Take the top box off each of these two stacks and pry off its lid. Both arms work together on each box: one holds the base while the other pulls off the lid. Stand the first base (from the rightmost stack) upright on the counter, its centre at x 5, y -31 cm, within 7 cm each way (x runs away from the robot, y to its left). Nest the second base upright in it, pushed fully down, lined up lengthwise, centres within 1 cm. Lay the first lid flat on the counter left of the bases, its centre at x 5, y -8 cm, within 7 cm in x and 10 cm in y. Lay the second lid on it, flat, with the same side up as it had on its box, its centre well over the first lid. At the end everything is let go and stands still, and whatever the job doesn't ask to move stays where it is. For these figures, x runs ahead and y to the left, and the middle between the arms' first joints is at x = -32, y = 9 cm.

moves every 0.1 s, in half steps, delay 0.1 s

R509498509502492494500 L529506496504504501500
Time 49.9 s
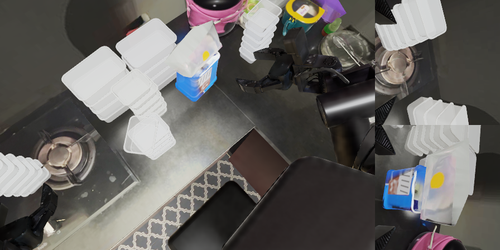C571 R537663352432558546557502582103e608653253 L392662264465556575591501542104e478659182

R517496517501484488500 L559512495507508500500
R519494518501486488500 L557520491507506497500
R518492520504486488500 L559518490507508497500e553498452
R518494520502484487500 L567518488507508500500e560492439
R524492524503482485500 L570524481504508501500
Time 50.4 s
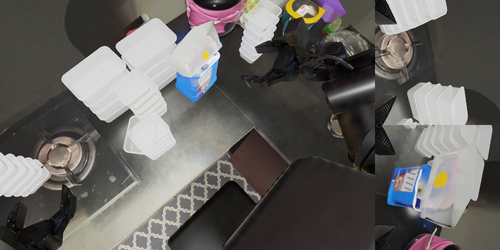C571 R540663354432563538546497589103e615650262 L405663265470550582594499535104e490660177

R516494516501490491500e532476535 L546520486502506497500
R516496516502490490500 L545518488504506498500
R521496519502484487500 L560512491509508501500e555478443
R526494523503482485500 L574524486507508497500e562468429
R518498515502490490500 L544524482
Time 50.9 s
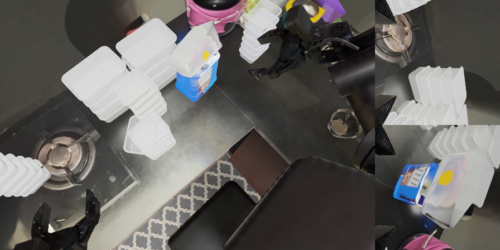C571 R544661359435570530533491594103e624643274 L420665263476543587596497528104e504656166

R515498513500490490500 L545520488504506498500
R518496515499484487500 L563514493510508500500e546464445
R523492523503482485500 L575528484505508496500e547452430
R516496516501490491500 L549526486500506497500
R515498513501490491500 L549522490501506498500
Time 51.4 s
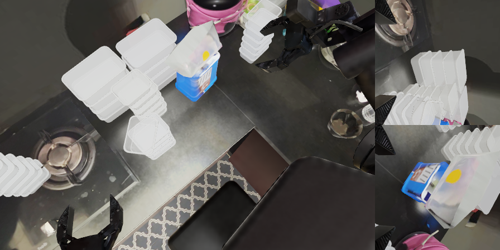C571 R549660363439576523520486597103e629635282 L433669261481539590598496522104e515648153

R518496515502482487500 L562516495507510500500e522458447
R524494522502482484500 L576526492507510497500e518448437
R517498514501490491500 L551526490501508498500
R514498515501490491500 L552524495502508497500
R519498518499484487500 L562520502508510499500e496468461
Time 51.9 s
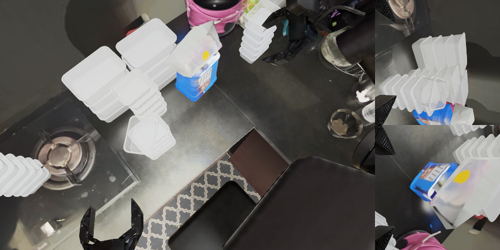C571 R552659367444581517506483598103e632628289 L446672260488533594599496514104e519640143

R520496524502482484500 L575526501508510499500e487464452
R511498515501490491500 L551526497501508498500
R510500514501488491500 L549524503502508497500
R515502520499482487500 L558522511507510500500e474488477
R518498527500482486500 L570530515508512499500e465490473
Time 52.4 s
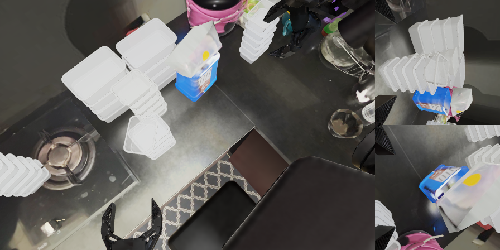C571 R556658371451586511491482598103e634621295 L460675262494526596600496507104e518635137

R511498515501490491500 L549524507503510500500
R510500514501490491500 L545522512504508498500
R514502522500484486500 L554522524507510500500e466510496
R517500529502482484500 L564530528508510499500e457516499
R509500519501488491500 L542518517504508501500
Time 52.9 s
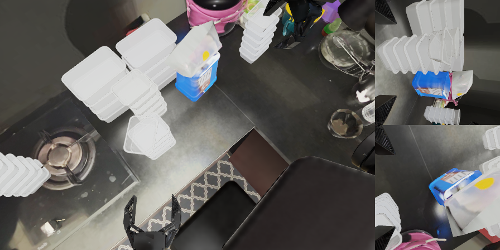C571 R559658377459591506476483596103e634613303 L474681266502520598600495499104e512635135

R509504519501488491500 L538520522504508501500
R512506525499484487500 L547524531509510501500
R514502532502482484500 L557530537510510500500e473534528
R509500521502490490500 L533516526506506499500e469520513
R507502525501490491500 L533518526504508501500
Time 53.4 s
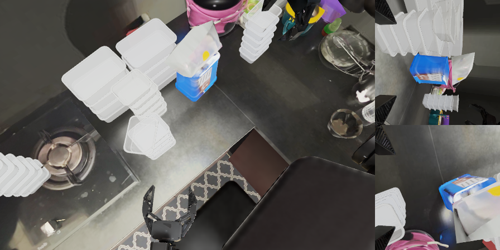C571 R562659382468595502462485591103e631603311 L486687272509514599600496492104e507641139

R507506532501484488500 L544524535509508501500
R516504540504484483500 L553530542510510500500
R514498529505492489500e480496518 L531516529506506499500e474524526
R498496528502490494500 L528516530506506499500e470524525
R503504534501484488500 L544524535508510503500
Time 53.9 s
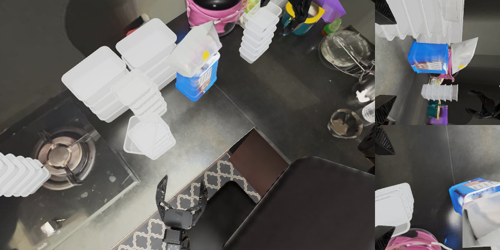C571 R564661389478598501450488586103e626595317 L495693280515509598599497485104e504647146

R490508539501482491500 L551530546509510501500
R490498528502490497500 L529514535506506499500
R492498526501490496500 L521514539504504501500e474522540
R503506534502484487500e450502529 L526520553506504502500e468528556
R495508535501484488500e444496531 L533524557506508502500
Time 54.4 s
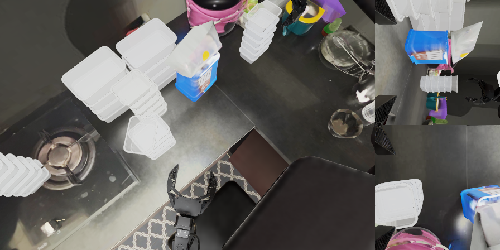C571 R565663397488599499438493578103e615605323 L504699289521504598598498479104e500653157

R499500526500490493500 L519512543504506501500
R498498520501492496500 L511506537503502500494
R502502521502490494500 L509508536503502500494e474512538
R499504519500492493500 L511506537503502500495e466512537
R500502514499494494500 L509506529
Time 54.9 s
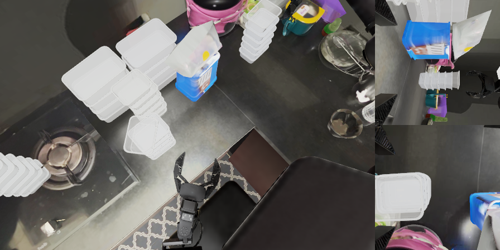C571 R566664403495600500430497571103e605604328 L509703299524501597597499476100e496658168

R498500510500494497500e482482512 L505504521
R500500510500496497500e489480509 L505504518
R505500511503496495500 L505500518e477504523
R501498508 L504500515503502500500e471504521
R500500507500496497500 L506504512
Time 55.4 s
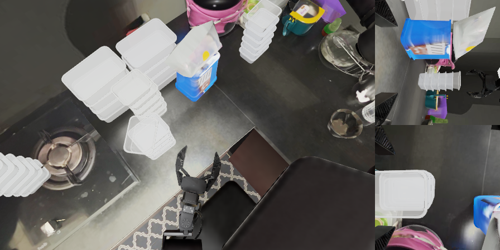C571 R566665406499600500427499568103e600601331 L510704303524500597597499476099e493659174

R500500510 L502506511
R497500508501498498500 L505500513
L504498508e486502510
L502498504e484500506
hold
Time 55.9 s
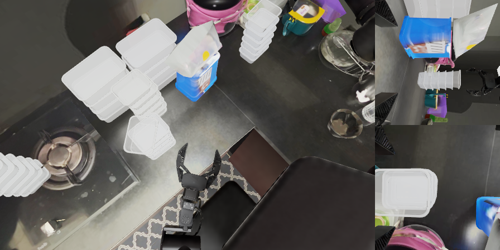C571 R566665407500600500426500567103e597600332 L511704306525500597597499475099e490660177

hold
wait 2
R499514502
R499526504
R502526501498502499500
R502520501497504500495
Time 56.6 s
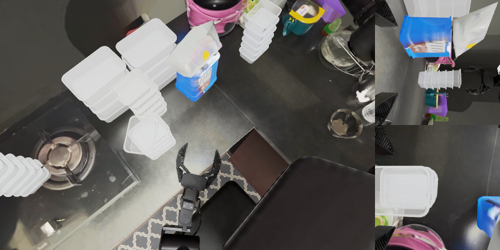C571 R566668408500600501425500566103e596601332 L511705306526500597597500474099e489660177

R500516503499502502495
R500514503
R502514501
R502514501
R502512501498502499500
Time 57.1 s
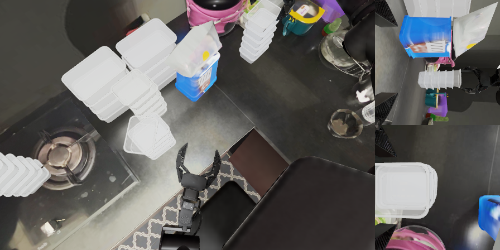C571 R566672409500600500426500567098e593601332 L511705306526500597597500474099e489660177

R500504500498502499472
R497498500500502500472e507492500
R500498500500502500477e510494500
R510500502502500497490
R504500501501500498491
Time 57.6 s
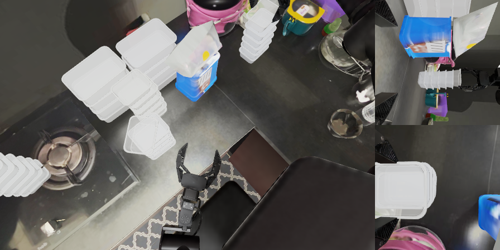C571 R565673409500600500426500568080e592601333 L511705306526500597597500474099e489660177

R506502499500500500491
R503500500500502500491
R503500500
hold
hold
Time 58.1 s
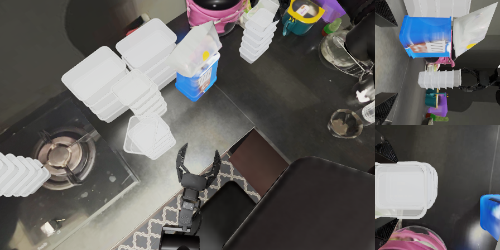C571 R566673409500600500427500568080e595601332 L511705306526500597597500474099e489660177

hold
R504482483500498500490
R506466467
R512478448498494499490
R508496433498492499490
R511504425500492497490
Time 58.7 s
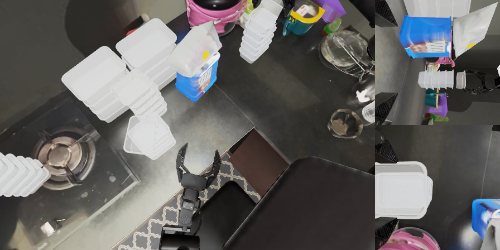C571 R566668401499600500425499566080e606600328 L511705306526500597597500474099e489660177

R507504449500494497490
R506504450500494497490
R499504436500492500490
R503504426501490498490
R503506451500494497490
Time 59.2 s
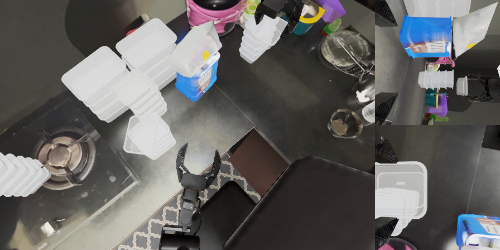C571 R566668386499600500421499562080e621595321 L511705306526500597597500474099e489660177

R496512451500494497490
R482518439500492500490
R479520429498490499490
R487514452500492497490
R480518459500492497490
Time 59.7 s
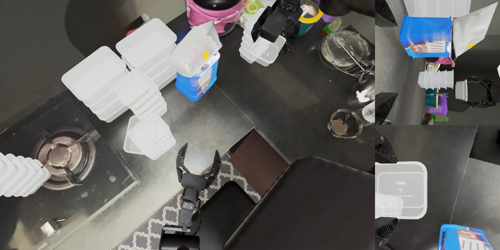C571 R563671372500600500418500557080e627589317 L511705306526500597597500474099e489660177

R467524453500492500490
R458530441499490502490
R473522459498492499490
R468522463498492499490
R459528457500492500490
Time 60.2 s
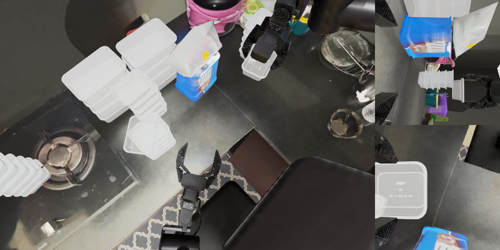C571 R556675362500600501414500551080e627590318 L511705306526500597597500474099e489660177

R451534444497490500490
R468524463497494500490
R468524463498494499490
R461528458500492500490
R450534443497488500490
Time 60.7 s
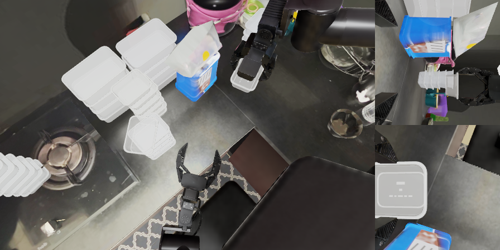C571 R546681352500600501411500546080e624596319 L511705306526500597597500474099e489660177

R468522463498492499490
R467522460497492500490
R462528456498492499490
R454534443498490499490
R467524460498494499490
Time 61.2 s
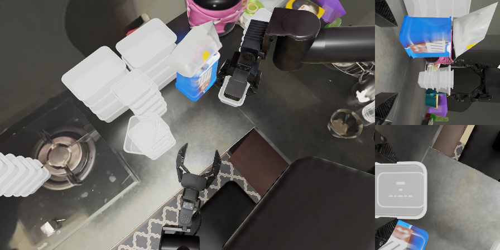C571 R536688343500600501408500539080e618605321 L511705306526500597597500474099e489660177

R469522461497494500490
R459526457498492499490
R453532445498490499490e461554497
R467522460497492500490e473538496
R470522459497494500490
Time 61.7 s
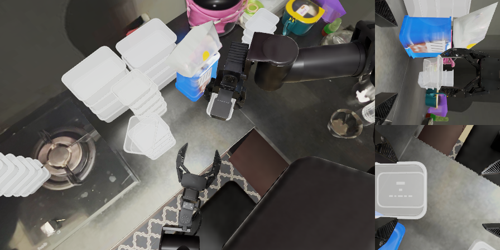C571 R526694332500600501406500533080e610615321 L511705306526500597597500474099e489660177

R459524457500492500490
R454532443498490499490
R469522464498494499490
R475514458
R474514447500498500490
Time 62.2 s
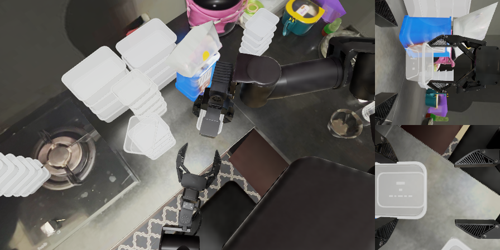C571 R517700323500600501404500528080e602623320 L511705306526500597597500474099e489660177

R471516430497494500490
R482512449
R487508456
R490506459e480504503
R492506455e479502505
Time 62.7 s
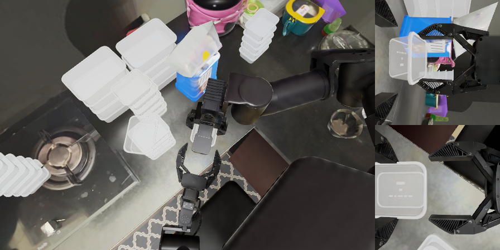C571 R512703311500600500404500527080e597628318 L511705306526500597597500474099e489660177

R491500471
R490500476
R493500478
R497502480
R497502483
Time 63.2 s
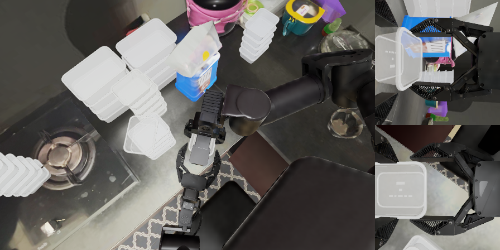C571 R510703305500600500403500526080e594629319 L511705306526500597597500474099e489660177

R498502482e486492510
R498502482e485490511
R494498488
R495498494
R496498495
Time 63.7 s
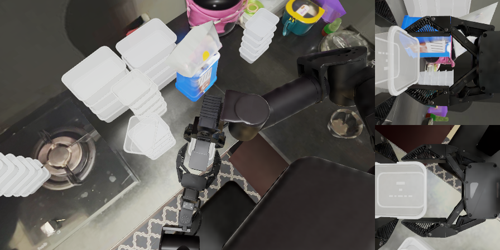C571 R510704302500600500403500526080e592629320 L511705306526500597597500474099e489660177

hold
hold
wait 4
L502500501500500500460
L502500504500500500460
L502500504500500500463
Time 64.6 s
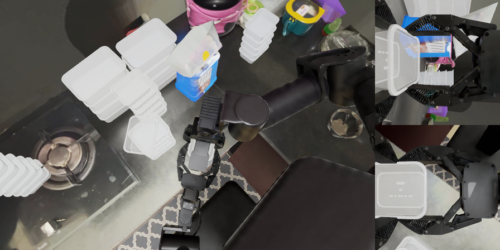C571 R510704301500600500403500526080e592629320 L511705306526500597597500474085e489660178

L502498501500500500479
L502498501500500500484
R500498500 L502498501500500500484
R500492500e494486513 L502500501500500500484e480500503
R501486498e492482514 Le477500506
R497480500
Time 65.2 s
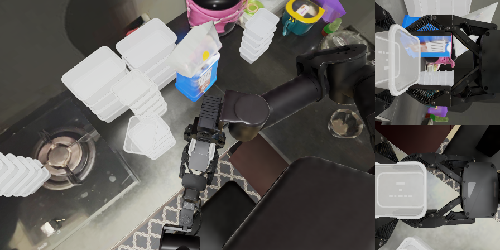C571 R510703302501600500403501526080e591628321 L511704306525500597597499475072e487660178

R496482499
R500486500
R500488503
R499486504e494482513
R501486506e494480515 Le482498505
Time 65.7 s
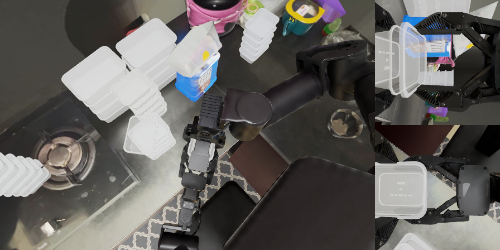C571 R510699300500600499403500525080e590626322 L511704306526500597597500474072e486660178

R499490509 Le479498505
R499498504
hold
hold
hold
hold
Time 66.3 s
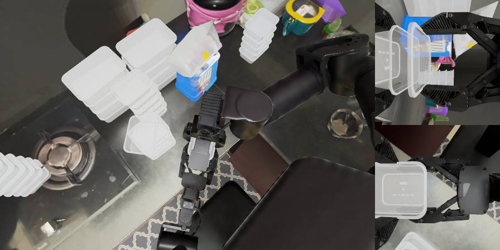C571 R510698301500600500403500525080e590623324 L511705306526500597597500474072e484660179

hold
hold
hold
R512500528
R522498552
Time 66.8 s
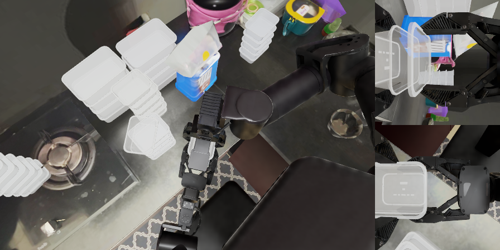C571 R510698302500600499403500525080e591623324 L511705306526500597597500474072e483660179

R525496572
R524496573
R524498573
R524498573
R527498573
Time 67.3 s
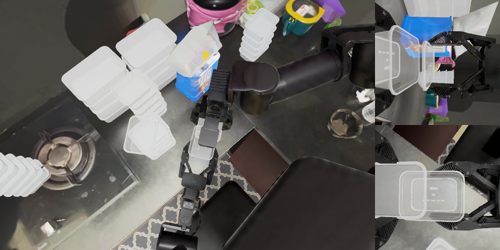C571 R517698317500600499403500525080e600616325 L511705306526500597597500474072e483660179

R525498572
R522520562
R518542554
R518546540
R515558518
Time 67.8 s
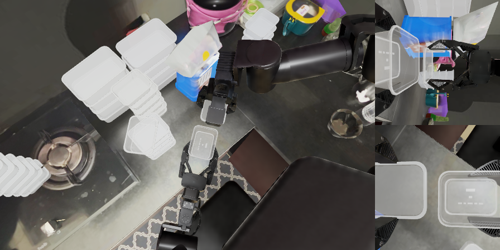C571 R522703333499600500403499525080e604612325 L511705306526500597597500474072e483660179

R504568501
R502570490
R503544492
R503534492
R499536494
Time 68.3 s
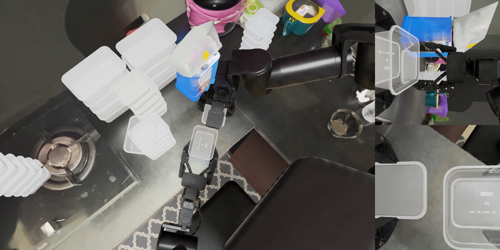C571 R523716334500600500403500526080e602617324 L511705306526500597597500474072e483660179

R501536491
R502530494
R501524496
R501520496
R499518494e496516492
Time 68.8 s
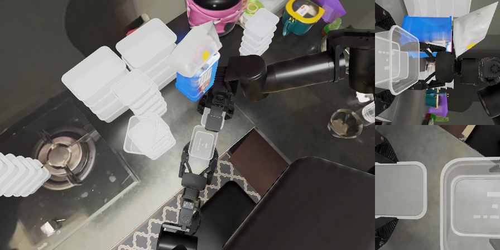C571 R523723334500600500403500526080e600620323 L511705306526500597597500474072e483660179

R499516494e497516490
R500514493
R501512496
R500508497
R500506497500498500517
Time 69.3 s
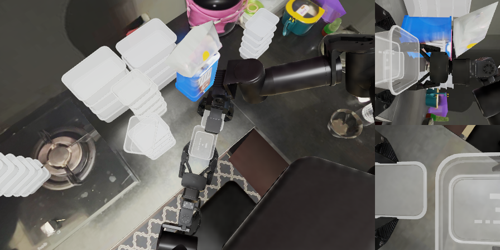C571 R523726333500600500403500526080e599622322 L511705306526500597597500474072e483660179

R500506497500498500517
R498504496498500499514
R500502497498500499506
R501502496
hold
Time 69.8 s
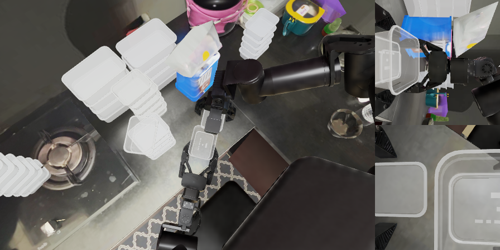C571 R523727334500600500403500526096e599622322 L511705306526500597597500474072e483660179

hold
R499472494
R497442490
R490408490
R488392489
R475400466
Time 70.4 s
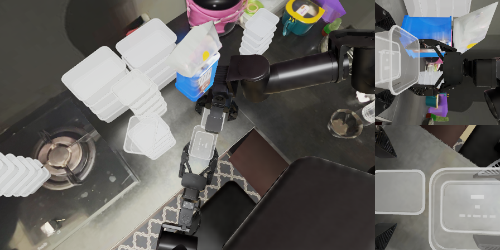C571 R523714330502600499403502525096e601619323 L511705306526500597597500474072e483660179

R467416445
R465452431
R464480433
R471494433e472534490
R483498451499500502500e482526490
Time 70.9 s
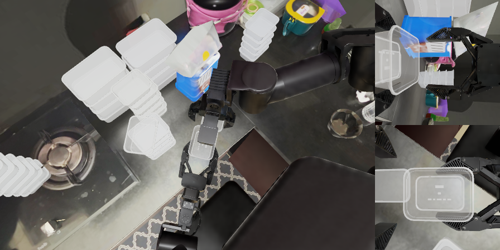C571 R516700317501600501403500526096e599619324 L511705306526500597597500474072e483660179

R486504461
R487508466
R489512463
R493510471
R494506477
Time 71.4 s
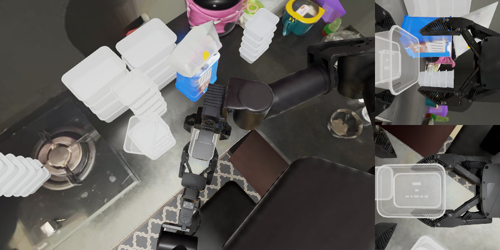C571 R512702308499600501404499526096e595624322 L511705306526500597597500474072e483660179

R494506481
R496504485
R498504486e487498505
R498504486e485496507
R492502490
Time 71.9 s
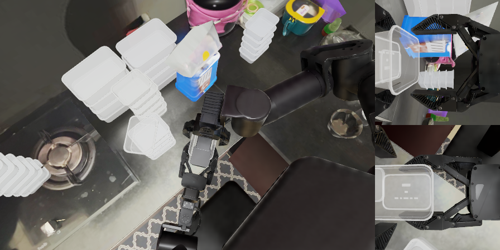C571 R512703304501600500404501527096e593625322 L511705306526500597597500474072e483660179

R493498495500500500471
R494494498500500500471
R497496500500502500476
R500498500500502500489
R499498502500500500491
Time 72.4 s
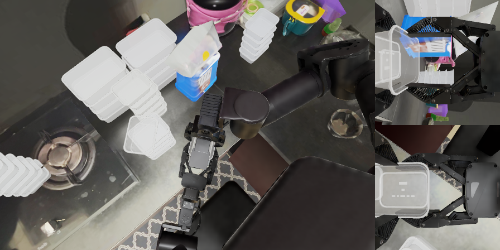C571 R510703303500600500404500526077e591625322 L511705306526500597597500474072e483660179

R499498502500500500491
R500498500500500500491 L498500499500500500526
L500500497500500500526
R505500518 L500500497500500500522
R507500535 L501498498500500500510
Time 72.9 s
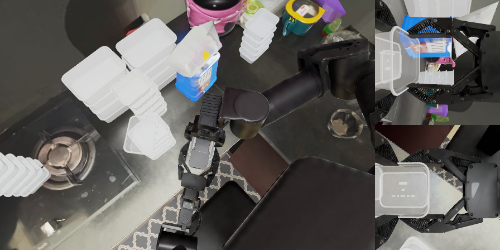C571 R511703303501600499403501526077e592625322 L511705306526500597597500474091e483660179

R512498560
R515498572
R518498576 Le487498505
R525500572 Le484498506
R532504569
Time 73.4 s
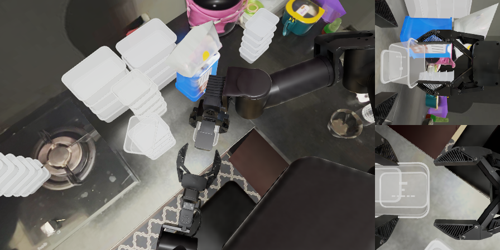C571 R515703316501600499403501526077e598619324 L511705305525500597597499475098e482659178

R536504564
R541504560
R546506559
R549508556
R548508553
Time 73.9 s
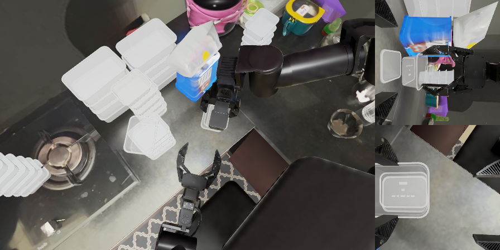C571 R525705331501600499403501526077e607613324 L511705306526500597597500474098e481659179

R551508553
R549508552
R551508553 Le488498506
R551510553 Le487498508
R551508553
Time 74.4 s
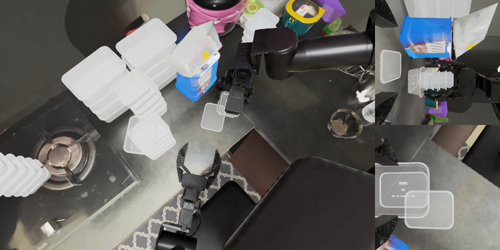C571 R538707343501600499403501526077e613607323 L511704306525500597597499475098e480659179

R549512552
R549516552502500501490
R545516547
R528512530
R517520517
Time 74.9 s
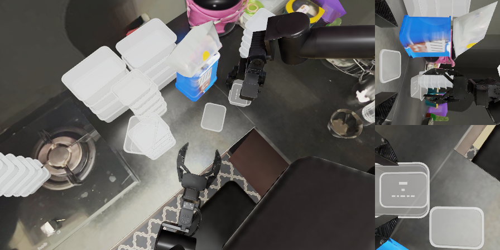C571 R549710355500600500403500526077e616604322 L511704306526500597597500474098e480659179

R514528512
R516530509
R513526506e496518495
R508522506e496518495
R505518503 Le490498508
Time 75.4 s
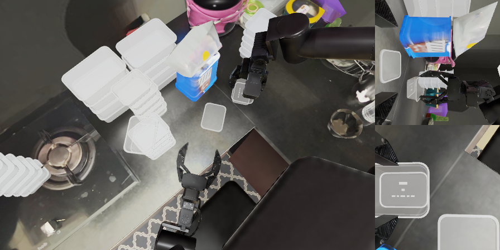C571 R553715358500600500403500526077e616606322 L511704306526500597597500474098e479659180

R505514503 Le488498506
R504512505
R503512502
R503512502
R502510501500498500520
